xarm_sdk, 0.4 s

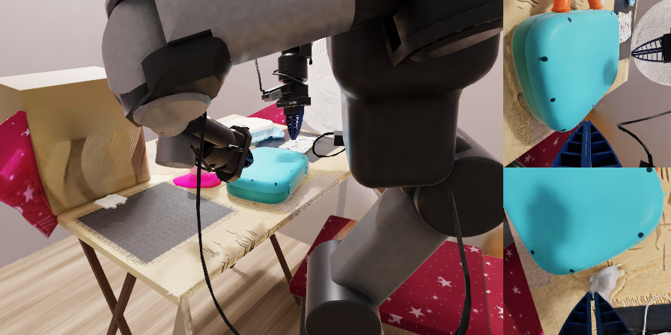R 131 -445 98, -6 34 -94, 68 -68 -28, 3. L 224 -163 125, -32 -80 -51, -19 -47 86, 0. Camera 109 638 459, 13 -91 -40, -99 -14 0
right.set_servo_cartesian([130.6, -445.1, 97.5, -163.2, -11.0, 41.9])
right.set_gripper_position(29)
left.set_servo_cartesian([224.0, -163.3, 125.1, 120.5, 0.3, -22.0])
left.set_gripper_position(0)

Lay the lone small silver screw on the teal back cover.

right.set_servo_cartesian([155.0, -400.2, 98.4, -168.4, -17.0, 61.8])
right.set_gripper_position(0)
left.set_servo_cartesian([223.9, -163.3, 125.1, 120.4, 0.3, -22.0])
